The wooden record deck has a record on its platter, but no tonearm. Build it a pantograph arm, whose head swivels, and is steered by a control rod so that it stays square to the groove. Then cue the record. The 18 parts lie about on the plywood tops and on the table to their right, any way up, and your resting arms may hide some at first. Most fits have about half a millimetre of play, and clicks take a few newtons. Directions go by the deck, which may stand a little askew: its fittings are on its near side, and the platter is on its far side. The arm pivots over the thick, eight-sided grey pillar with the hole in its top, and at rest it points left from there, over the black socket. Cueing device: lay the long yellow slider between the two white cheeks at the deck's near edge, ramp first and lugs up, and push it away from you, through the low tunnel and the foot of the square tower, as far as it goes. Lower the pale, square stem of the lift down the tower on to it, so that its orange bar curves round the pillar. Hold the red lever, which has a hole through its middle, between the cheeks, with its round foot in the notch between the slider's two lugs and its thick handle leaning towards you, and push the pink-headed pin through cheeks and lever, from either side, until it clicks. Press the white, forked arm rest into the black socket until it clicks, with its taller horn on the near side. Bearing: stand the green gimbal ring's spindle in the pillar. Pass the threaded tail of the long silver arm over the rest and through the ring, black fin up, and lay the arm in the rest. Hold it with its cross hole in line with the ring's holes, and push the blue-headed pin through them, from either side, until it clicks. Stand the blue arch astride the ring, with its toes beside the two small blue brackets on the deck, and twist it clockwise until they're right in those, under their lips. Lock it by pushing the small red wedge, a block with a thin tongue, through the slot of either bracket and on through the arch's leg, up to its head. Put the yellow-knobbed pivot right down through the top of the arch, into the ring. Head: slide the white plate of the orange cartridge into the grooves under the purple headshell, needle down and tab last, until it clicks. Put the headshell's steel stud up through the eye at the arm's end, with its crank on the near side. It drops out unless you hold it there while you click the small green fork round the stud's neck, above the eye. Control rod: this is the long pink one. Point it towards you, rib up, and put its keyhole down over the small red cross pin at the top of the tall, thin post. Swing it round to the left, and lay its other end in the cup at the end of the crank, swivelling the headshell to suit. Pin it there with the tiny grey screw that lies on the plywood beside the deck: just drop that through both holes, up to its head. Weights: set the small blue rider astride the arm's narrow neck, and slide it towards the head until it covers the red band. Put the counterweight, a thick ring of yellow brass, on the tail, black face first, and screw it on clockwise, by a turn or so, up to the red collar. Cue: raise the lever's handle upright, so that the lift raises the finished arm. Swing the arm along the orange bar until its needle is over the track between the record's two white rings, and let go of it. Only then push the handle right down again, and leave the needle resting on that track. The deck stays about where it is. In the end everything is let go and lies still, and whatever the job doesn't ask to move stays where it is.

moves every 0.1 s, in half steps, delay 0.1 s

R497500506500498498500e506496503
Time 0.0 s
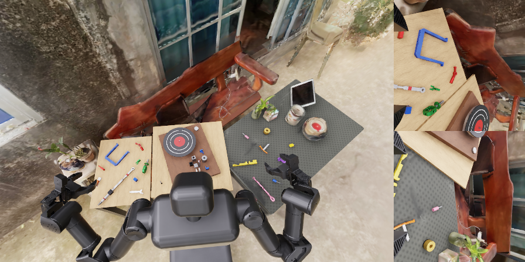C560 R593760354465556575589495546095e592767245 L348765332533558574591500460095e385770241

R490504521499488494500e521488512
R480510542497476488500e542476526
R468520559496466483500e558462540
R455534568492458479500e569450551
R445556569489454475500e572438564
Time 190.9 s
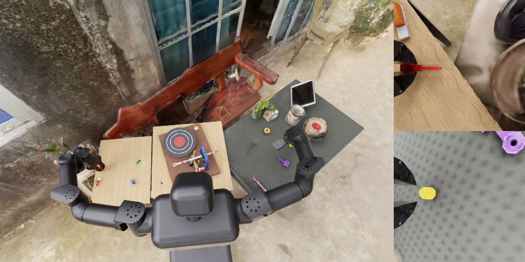C560 R658812400543588517462500593022e613723314 L333813357501600499554500584010e360728291

L500486504
L500496504
hold
hold
hold
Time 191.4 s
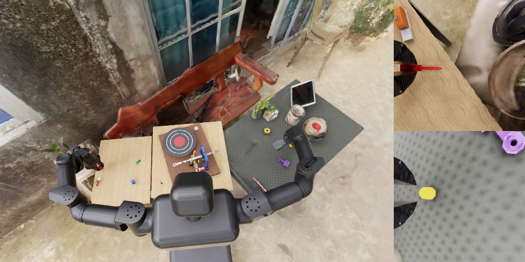C560 R658812400543588517462500593022e613723314 L332811358501600500554500584010e360728291

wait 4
L518500518500504500492e501502506
L569498567506514497492e509506527
L647492632515528493492e519514554
L727478674521542488492e532518578
L797456681526552485492e547520595
L694466606515534489492e532512560
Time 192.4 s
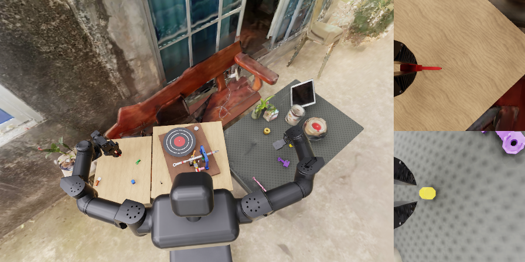C560 R658812400543588517462500593022e613723314 L366808385507599510571488570010e365730302

L722448587519536488492e540512562
L799418587526544485492e558514578
L756434556520542484492e550510565
L737422518520538486492e550506557
L778394498524540482492e568506565
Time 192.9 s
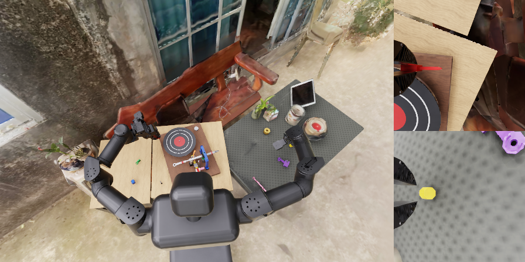C560 R658812400543588517462500593022e613723314 L428793406524595522587469539010e378733320

L733416484518538484492e557506554
L683420462516530486492e548502539
L688410447516528484492e556502542
L709402421516538482492e564502545
L614440449511520489492e538500524
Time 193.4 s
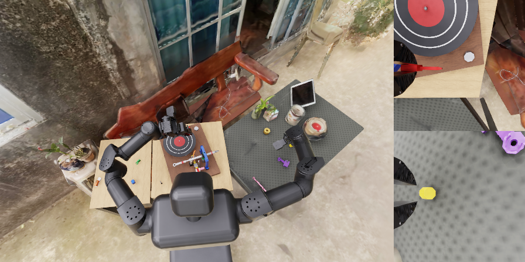C560 R658812400543588517462500593022e613723314 L485770397545585526588452505010e391735332

L540476480504506496492e513500507
L507496495
hold
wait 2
L506504497e504502502
L528516485496500502492e515504508
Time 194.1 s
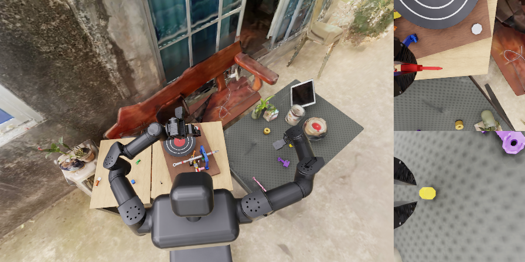C560 R658812400543588517462500593022e613723314 L494764393549583526586449499010e396735335

L554532467490498503492e531508515
L576548447485498507492e546512521
L586558430483498508492e558514522
L591566415483498510492e564516523
L589570401482498514492e570516521
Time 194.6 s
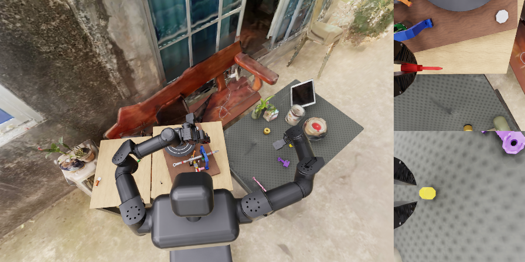C560 R658812400543588517462500593022e613723314 L510773383545587520588453507010e406737339

L580570390482498516492e573516517
L568566390482498514492e569516513
L553560397484498514492e561514508
L538550407489500513492e554512506
L526538426493500511492e540508502
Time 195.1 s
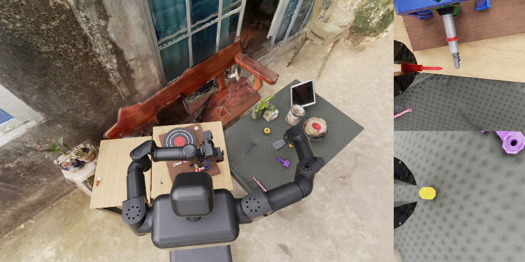C560 R658812400543588517462500593022e613723314 L528788358533594508593466516010e422740342

L511526455495500508492e524506500
L504512480e510504499
L498506496
L500504498
L500504498
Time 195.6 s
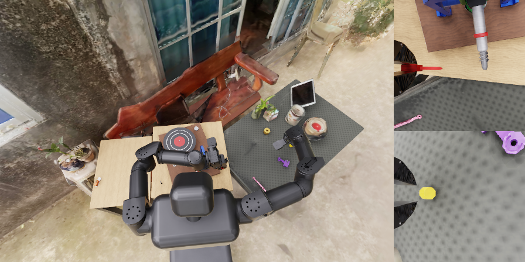C560 R658812400543588517462500593022e613723314 L530791350530595506594470516010e427740343

L498504498
L498504498
L500504498
L500504498
L498504498
L500504498
L500504498
L498504498
L498504498
L500504498
L493514493497498506492e502502500
L470540479494492517492e508498501
L444568462489484531492e514494503
L424578452488482539492e516490504
L424568458492484537492e516490504
L443544472495488526492e510492503
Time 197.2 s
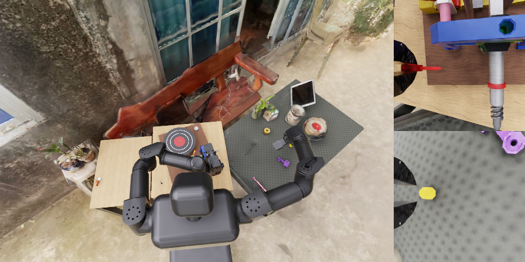C560 R658812400543588517462500593022e613723314 L518804343508600501595493530010e429740343

L475520487499496512492e504496500
L492506497
hold
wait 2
L496502502500500500504
L493500505
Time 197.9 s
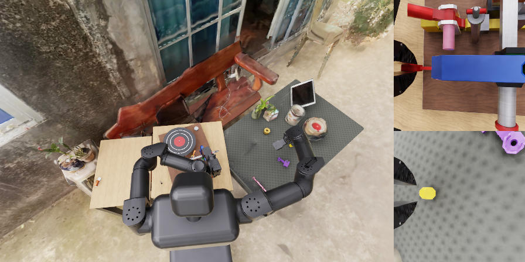C560 R658812400543588517462500593022e613723314 L513808341499600499594501533010e431739343

L495500510
L497500510
L497500510e500484504
L499500510e500484504
L497500512
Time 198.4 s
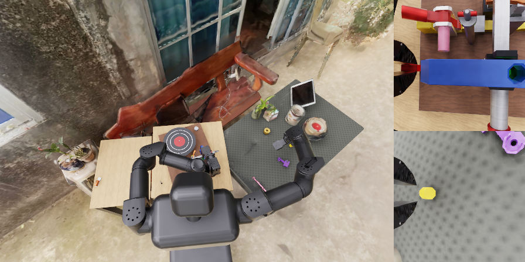C560 R658812400543588517462500593022e613723314 L512808343499600499594501533010e429737344

L497500510
L497500508
L497502510
L497502512
L497502514
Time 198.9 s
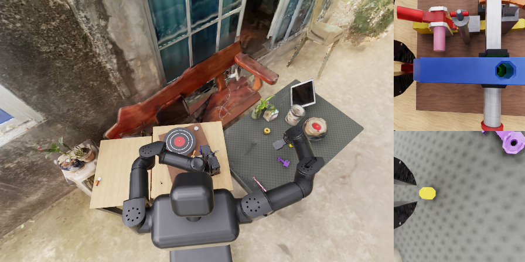C560 R658812400543588517462500593022e613723314 L512808344499600499595501532010e429736344

L495502514
L495502514
L497502510
L497500510
L497500508
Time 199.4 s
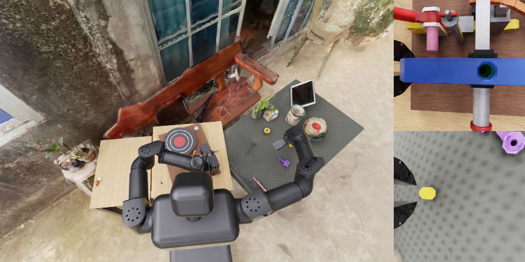C560 R658812400543588517462500593022e613723314 L511808346499600499595501532010e428736344

L500502504
L500502504
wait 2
L500500504
L497500506
L497502508
L497502510
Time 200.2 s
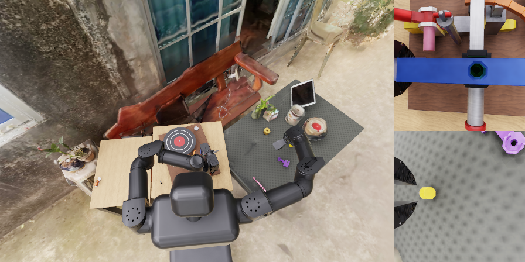C560 R658812400543588517462500593022e613723314 L511808347499600499595501532010e428736344

L497500510
L497502510
L497502510
L497502510
L495502512
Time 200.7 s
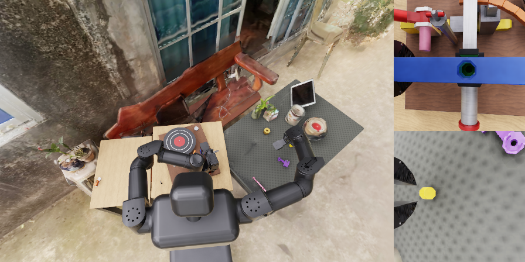C560 R658812400543588517462500593022e613723314 L510808348499600499595501532010e427736344

L495502512
L497502512
L497502508
L497502506
L497502506
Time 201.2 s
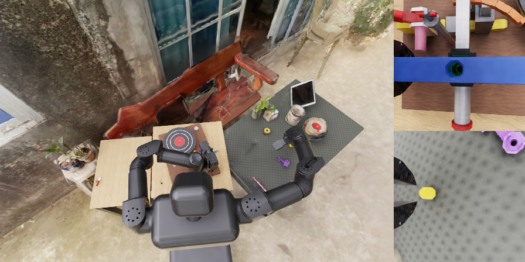C560 R658812400543588517462500593022e613723314 L510808350499600499595501532010e426735344

L498502504
L498502504
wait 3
L498502504
L498502504
L498502504
L498502504
L498502504
L498502504
L498502504
L498502504
L498502504
L498502504
L498500504
L498500504
L498502504
L498502504
L500500502500500500514
L500500500500500500506
L503490492
L505478486
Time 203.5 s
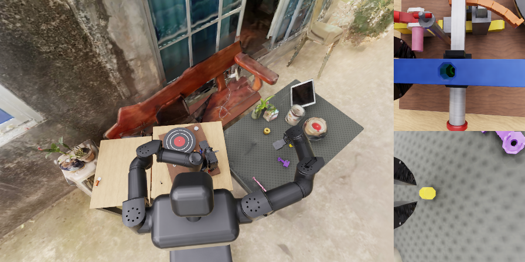C560 R658812400543588517462500593022e613723314 L509808351499600499594501533017e426735344

L508472483
L510470483
L510470483
L508470485
L508470483502500500500
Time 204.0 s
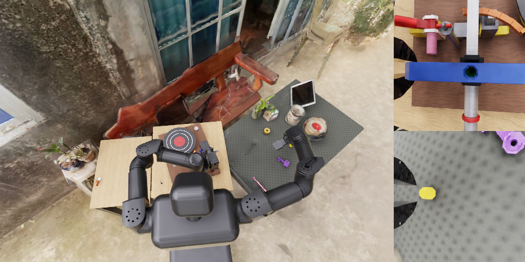C560 R658812400543588517462500593022e613723314 L510801347499600499594501533016e427733345

L507478487
L507488491
L502494496
L502496496
L502496496
L502498496
L502498496
L502498496
L502498496
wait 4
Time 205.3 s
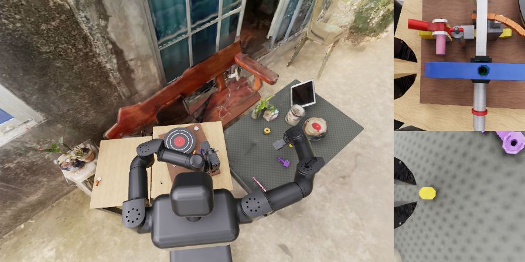C560 R658812400543588517462500593022e613723314 L511799346499600500594501533016e427732345

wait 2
L502494498498502496500e490506499
L505478492494506481500e461520492
L503456490492508465500e423542482
L493436493493508453500e395556465
L476422500499508448500e379562447
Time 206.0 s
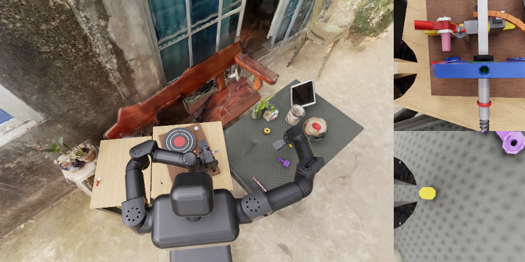C560 R658812400543588517462500593022e613723314 L512792344516599496595486528016e418736342

L455418507507508450500e374558431
L439424508514506457500e381548422
L431436507519504468500e396534419
L438456500518502480500e421520430
L462474498511500489500e452510455
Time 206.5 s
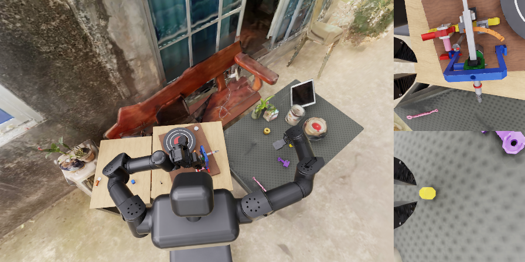C560 R658812400543588517462500593022e613723314 L498773346549587504585451519016e390747326

L484492496504500496500e482504480
hold
hold
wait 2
L499502506502500498500e496502496
L498500524507496495500e491500491
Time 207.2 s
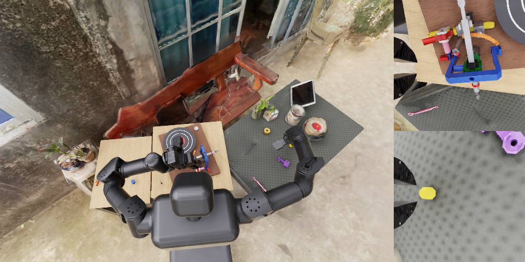C560 R658812400543588517462500593022e613723314 L495771346552585507583447516016e384748321

L489500547513490491500e482498482
L479502568519488490500e473496473
L467504583525486491500e467494466
L454504594531484491500e462492458
L440506598535486494500e457488449
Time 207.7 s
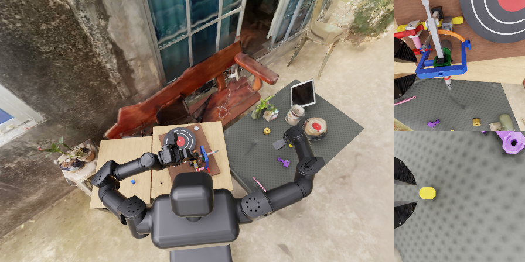C560 R658812400543588517462500593022e613723314 L489771364558575530576436512016e377747313

L424510597539490496500e454484443
L408514591540492502500e452478437
L394524578539496508500e453472433
L383530558537502516500e455466429
L371544539532508523500e459460427
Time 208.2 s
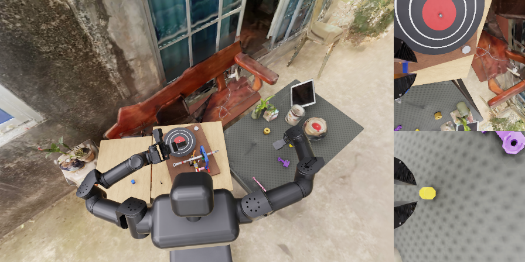C560 R658812400543588517462500593022e613723314 L466774385555560558578438490016e366740297

L365554520525512527500e463454426
L355566499517514532500e469450426
L349574479508518537500e475446431
L343578460500518538500e480442436
L337576445492518537500e486440438
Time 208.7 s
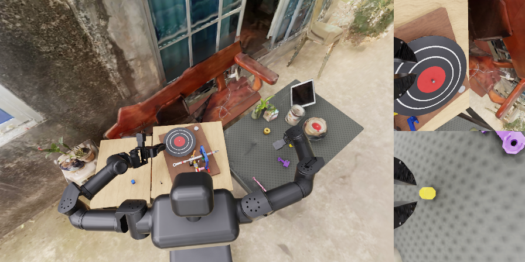C560 R658812400543588517462500593022e613723314 L435788385548564559587463469016e359729281

L334572431484516537500e492444445
L337558427482510536500e497446451
L345546420479508532500e500444458
L360536417475506528500e503448466
L375524425477502524500e505456472
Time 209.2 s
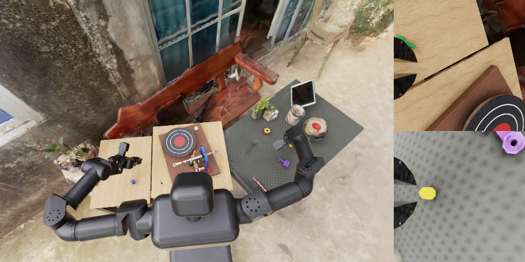C560 R658812400543588517462500593022e613723314 L395803366532585543591485461016e357715268

L400512437482502518500e504466478
L426506452487500513500e504476484
L457502471491498507500e503486490
L483502486e500494498
L496502496
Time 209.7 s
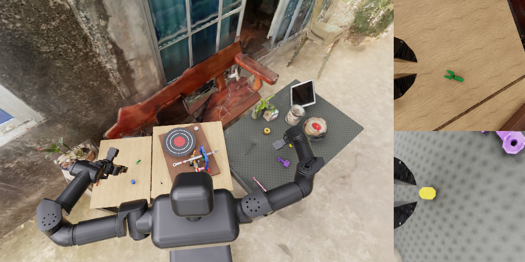C560 R658812400543588517462500593022e613723314 L375805353522593531592492461016e358708264

hold
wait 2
L476506496498500504500e500498502
L416518475487496509500e501490508
L348526448476488516500e502480516
L305524422468484523500e504476522
